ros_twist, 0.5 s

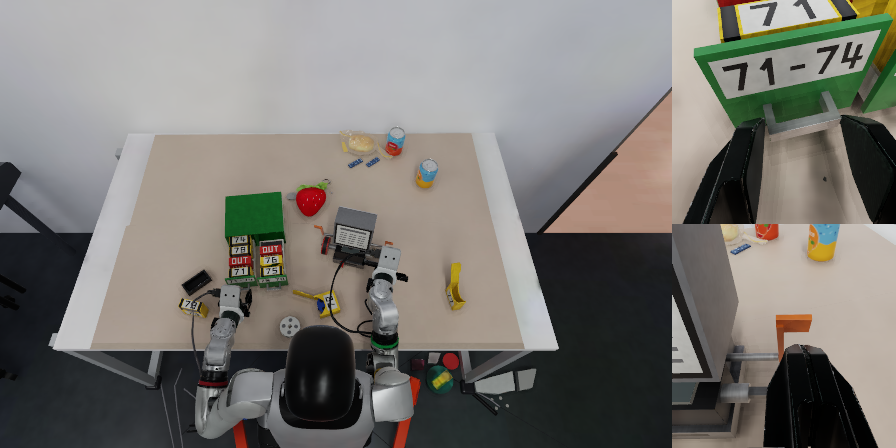R 392 -156 123, 93 -18 -33, -20 -98 0, 0. L 290 249 33, 88 -4 -47, -5 -100 -1, 42. Camera -108 -15 1107, 51 1 -86, 5 -100 2

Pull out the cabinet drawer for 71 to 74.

right_twist: {linear: {x: 0.000, y: 0.000, z: 0.000}, angular: {x: 0.00, y: 0.00, z: 0.00}}
right_gripper: {position: 0.000}
left_twist: {linear: {x: -0.015, y: -0.002, z: 0.000}, angular: {x: 0.00, y: 0.00, z: 0.00}}
left_gripper: {position: 0.039}
